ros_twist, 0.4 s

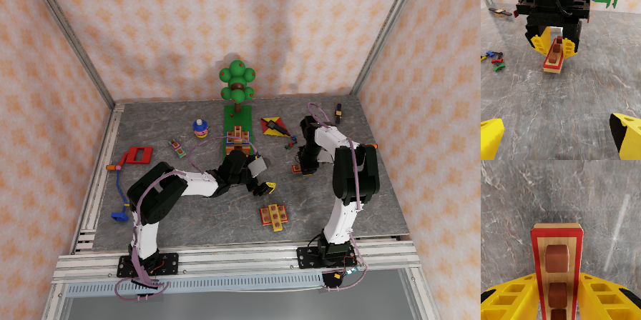R 337 -280 34, 0 1 -100, -100 -6 0, 31. L 289 -122 79, 25 -86 -44, -96 -28 -1, 92. Camera -175 4 956, 52 -3 -85, -5 -100 0

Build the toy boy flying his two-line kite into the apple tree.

right_twist: {linear: {x: 0.001, y: 0.000, z: 0.001}, angular: {x: 0.01, y: 0.00, z: -0.01}}
right_gripper: {position: 0.000}
left_twist: {linear: {x: 0.000, y: 0.000, z: 0.000}, angular: {x: 0.00, y: 0.00, z: 0.00}}
left_gripper: {position: 0.093}
